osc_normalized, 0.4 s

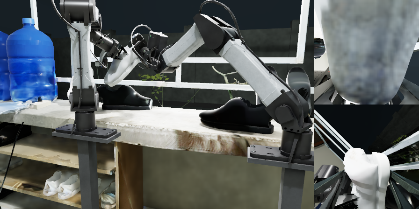R 366 272 291, 72 64 28, 61 -38 -70, 98. L 361 337 259, 67 -56 -50, 73 64 26, 68. Camera -623 -182 241, 92 35 -18, 35 -94 0

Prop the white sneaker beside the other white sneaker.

[-0.230, -0.460, -0.155, -0.388, 0.029, 0.202, -0.99, -0.053, 0.058, 0.050, 0.129, 0.035, -0.044, 0.46]
